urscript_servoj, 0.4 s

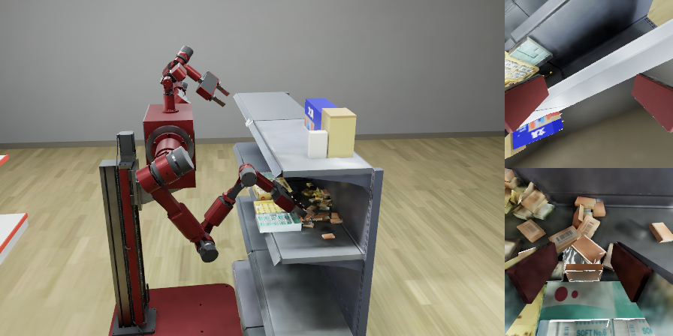R joints 118 -108 -97 -114 -20 92 0, 505 -188 43, 77 -1 -64, -1 -100 0, 56. L joints -142 7 80 -144 76 -92 -27, 259 497 371, 77 1 -64, 30 88 37, 92. Camera 82 -1767 818, 13 93 -34, 99 -14 0
servoj([2.0611, -1.8771, -1.6989, -1.9842, -0.3434, 1.6090, -0.0052]) # right
rq_move(100) # right
servoj([-2.4859, 0.1284, 1.3905, -2.5169, 1.3240, -1.5984, -0.4674]) # left
rq_move(1) # left

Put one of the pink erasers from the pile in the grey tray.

servoj([2.0382, -1.8666, -1.7008, -1.9657, -0.3346, 1.5798, 0.0071]) # right
rq_move(114) # right
servoj([-2.4892, 0.1216, 1.3903, -2.5092, 1.3268, -1.6073, -0.4611]) # left
